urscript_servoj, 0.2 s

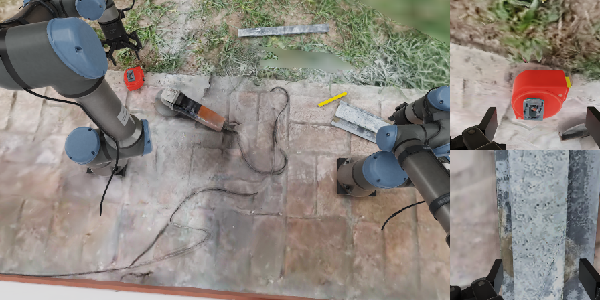R joints -83 -56 -160 -55 90 116, 194 -584 36, 0 -1 -100, -94 34 0, 76. L joints -74 -100 -117 -83 88 -4, 365 434 80, -47 -17 -87, 35 -94 0, 87. Camera -171 22 1122, 21 1 -98, 8 -100 1
servoj([-1.4462, -0.9704, -2.7857, -0.9605, 1.5651, 2.0288]) # right
rq_move(33) # right
servoj([-1.2884, -1.7440, -2.0472, -1.4426, 1.5435, -0.0765]) # left
rq_move(1) # left

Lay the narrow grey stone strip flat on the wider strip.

servoj([-1.4488, -0.9193, -2.7507, -1.0443, 1.5655, 2.0262]) # right
rq_move(35) # right
